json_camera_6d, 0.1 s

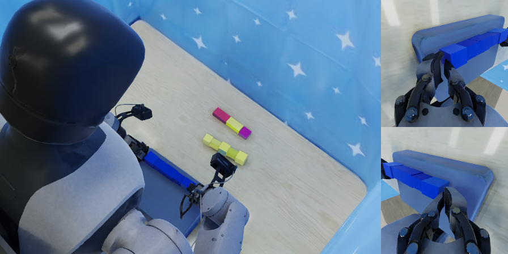R 10 185 1382, -30 -7 95, 74 60 28, 0. L -139 89 1439, 58 53 62, 57 28 -77, 0. Camera 1369, 0 -48 -88
{"right": {"position": [0.010, 0.185, 1.382], "rotation": [0.595, -0.793, 0.130, 0.744, 0.604, 0.284], "gripper": 0.000}, "left": {"position": [-0.139, 0.089, 1.439], "rotation": [0.582, -0.801, 0.142, 0.573, 0.280, -0.770], "gripper": 0.000}}

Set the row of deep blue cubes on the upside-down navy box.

{"right": {"position": [0.003, 0.186, 1.384], "rotation": [0.587, -0.798, 0.138, 0.743, 0.599, 0.298], "gripper": 0.000}, "left": {"position": [-0.136, 0.096, 1.437], "rotation": [0.585, -0.798, 0.143, 0.561, 0.272, -0.782], "gripper": 0.000}}
